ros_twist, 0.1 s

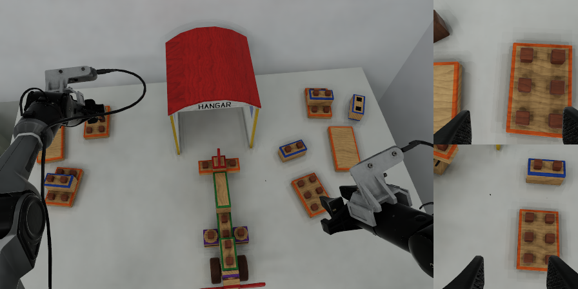R 235 -206 187, 61 21 -77, 33 -94 0, 42. L 542 316 98, 53 12 -84, 12 -99 -7, 59. Camera 31 36 772, 50 -6 -86, -11 -99 0

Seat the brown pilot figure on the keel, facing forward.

right_twist: {linear: {x: 0.000, y: 0.000, z: 0.000}, angular: {x: 0.00, y: 0.00, z: 0.00}}
right_gripper: {position: 0.043}
left_twist: {linear: {x: 0.070, y: 0.112, z: -0.074}, angular: {x: -0.09, y: -0.12, z: 0.37}}
left_gripper: {position: 0.060}
